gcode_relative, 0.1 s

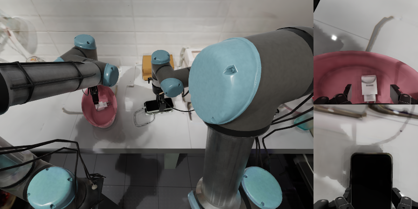R 445 -18 30, 0 0 -100, -98 -21 0, 72. L 444 312 91, -6 15 -99, 94 35 0, 70. Camera -109 1 755, 61 0 -79, -1 -100 0

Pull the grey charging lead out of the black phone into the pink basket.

T1 G91 G1 X0.0 Y0.0 Z3.3 A0.0 B0.0 C0.0 S31.0
T2 G91 G1 X0.0 Y0.0 Z6.1
